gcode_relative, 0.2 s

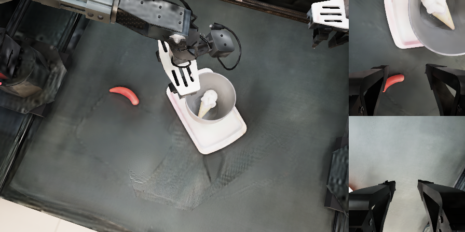R 253 -239 164, 0 0 -100, 27 -96 0, 30. L 74 72 133, -1 2 -100, -80 -60 -1, 49. Camera -151 -5 734, 23 7 -97, 30 -95 0

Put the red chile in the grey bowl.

T1 G91 G1 X0.0 Y0.0 Z0.0 A0.0 B0.0 C0.0 S29.9
T2 G91 G1 X5.2 Y44.4 Z-24.6 A0.1 B0.3 C-21.5 S50.0
